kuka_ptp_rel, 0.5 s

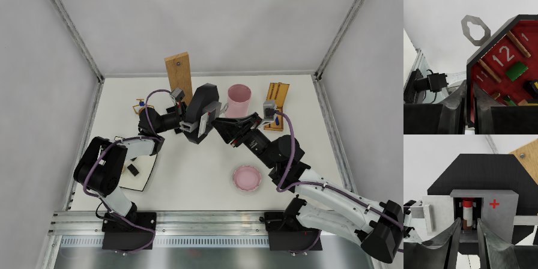R joints 49 53 38 34 1 35, 213 -29 387, 63 70 34, 73 -40 -56, 19. L joints -24 96 44 71 55 -97, 275 11 285, 16 -97 18, -13 16 98, 5. Camera -160 2 970, 49 3 -87, 0 -100 -3

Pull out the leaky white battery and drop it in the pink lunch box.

R: PTP_REL {A1 -0.39, A2 0.31, A3 -0.19, A4 0.41, A5 -0.44, A6 0.14}
R: GRIP(18.6)
L: PTP_REL {A1 0.00, A2 0.06, A3 0.00, A4 0.00, A5 0.00, A6 0.00}
L: GRIP(0.0)
